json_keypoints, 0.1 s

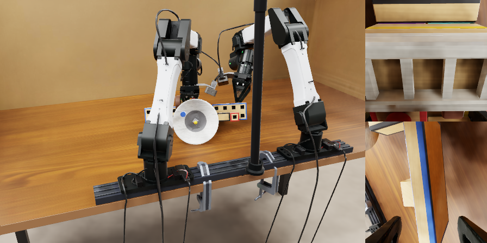R 294 -148 102, -42 41 -81, 68 -45 -58, 49. L 310 37 80, -28 7 -96, -89 36 29, 65. Camera -722 420 517, 87 -30 -40, -33 -95 -1
{"right": {"points": [344.4, -196.9, 198.9, 270.1, -132.6, 121.8, 317.2, -163.7, 81.6]}, "left": {"points": [343.6, 29.2, 194.8, 272.2, 52.7, 92.1, 347.6, 22.1, 67.8]}}

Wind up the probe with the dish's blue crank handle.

{"right": {"points": [336.7, -207.9, 249.1, 273.2, -141.4, 164.4, 325.8, -171.6, 130.0]}, "left": {"points": [344.4, 29.1, 195.7, 265.1, 56.7, 95.5, 357.6, 19.5, 66.0]}}
